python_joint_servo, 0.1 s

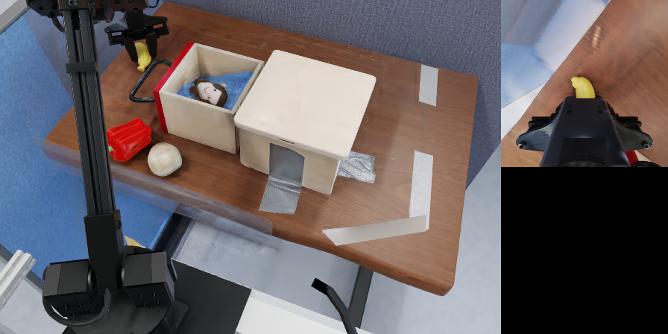R joints 32 49 -31 1 71 -10, 384 248 22, -2 0 -100, 69 -73 -1, 23. Camera -81 -176 520, 53 25 -81, 43 -90 0
arm.servo_j([0.565, 0.849, -0.540, 0.022, 1.240, -0.179])
arm.gripper.move(0.023)

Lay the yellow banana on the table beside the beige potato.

arm.servo_j([0.564, 0.799, -0.567, 0.024, 1.321, -0.178])
arm.gripper.move(0.000)
